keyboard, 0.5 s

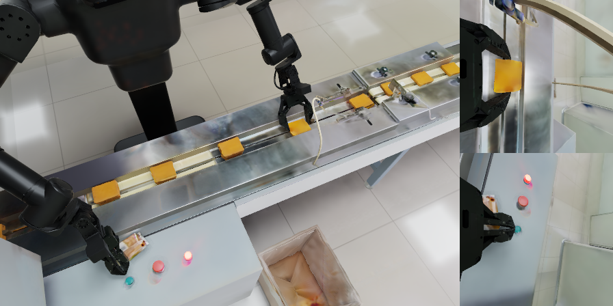R -339 1038 193, 30 85 -44, -83 1 -55, 0. L 296 1071 774, 27 77 -58, -91 1 -41, 87. Camera 1087, 0 85 52, 100 0 0

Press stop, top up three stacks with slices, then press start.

L> a130 r39 s39 i6 q2 j3 x3
